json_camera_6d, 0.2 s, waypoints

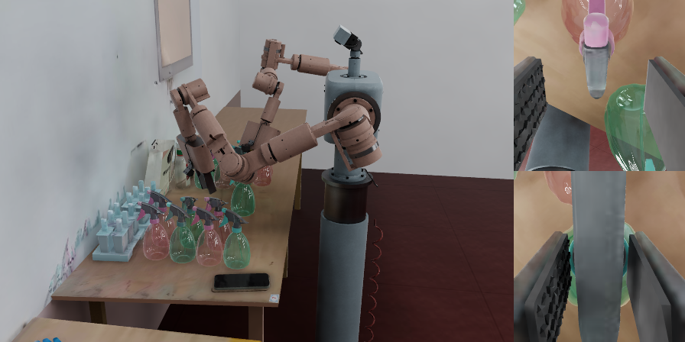R -42 7 1817, -37 93 -1, -66 -25 71, 25. L -161 53 1683, 25 84 48, -54 -29 79, 43. Camera 861, 0 -94 -34
{"right": {"position": [-0.042, 0.007, 1.817], "rotation": [-0.655, -0.275, -0.704, -0.656, -0.255, 0.710], "gripper": 0.025}, "left": {"position": [-0.161, 0.053, 1.683], "rotation": [-0.803, 0.460, -0.378, -0.540, -0.294, 0.789], "gripper": 0.043}}

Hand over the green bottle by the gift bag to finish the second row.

{"right": {"position": [-0.042, 0.008, 1.816], "rotation": [-0.657, -0.272, -0.703, -0.654, -0.259, 0.711], "gripper": 0.000}, "left": {"position": [-0.142, 0.016, 1.711], "rotation": [-0.803, 0.462, -0.377, -0.538, -0.290, 0.791], "gripper": 0.044}}
